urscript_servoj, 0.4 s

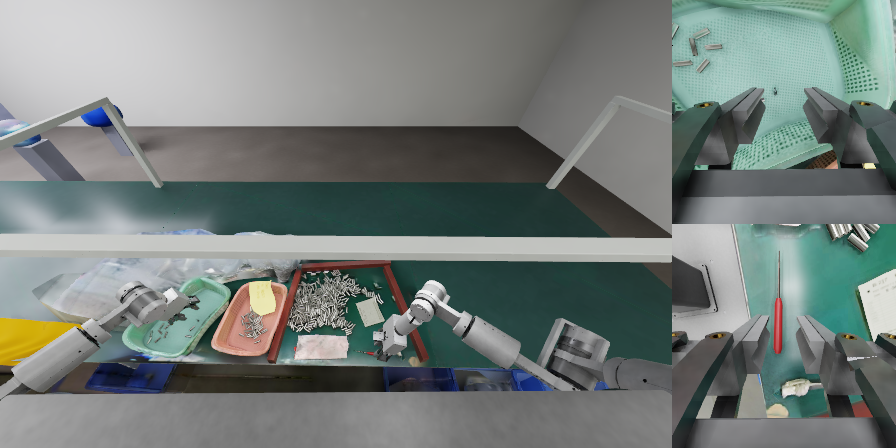R joints 115 -83 -123 -76 32 78 -34, 384 -150 50, 3 21 -98, 99 -16 0, 26. L joints 90 74 -78 -92 -8 74 -82, 503 572 106, 29 13 -95, 73 -67 13, 38. Torso joints 117. Base. Camera 103 -1 966, 72 0 -70, 0 -100 -1
servoj([2.0144, -1.4417, -2.1498, -1.3313, 0.5580, 1.3547, -0.5882]) # right
rq_move(165) # right
servoj([1.5671, 1.2886, -1.3571, -1.6014, -0.1408, 1.2865, -1.4230]) # left
rq_move(123) # left
set_torso([0.117])
set_base([0.000, 0.000, 0.0000])

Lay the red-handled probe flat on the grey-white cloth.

servoj([2.0089, -1.4520, -2.1550, -1.3008, 0.5465, 1.3227, -0.5862]) # right
rq_move(137) # right
rq_move(115) # left
set_base([0.000, 0.000, 0.0002])
